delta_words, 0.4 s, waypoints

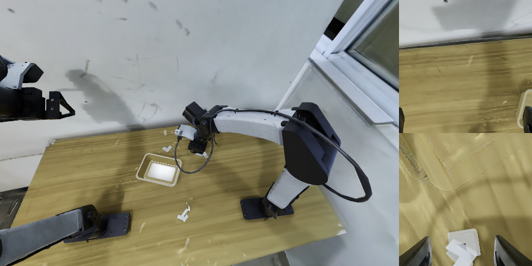R 7 566 296, -24 97 8, 25 -2 97, 54. L -391 308 253, -4 88 47, 99 -1 11, 98. Camera 623, 4 84 55, 100 -5 0

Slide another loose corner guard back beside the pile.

R right 10 down 34 near 3 tipnear 2 ccw 8 tipright 3 close 3 L right 0
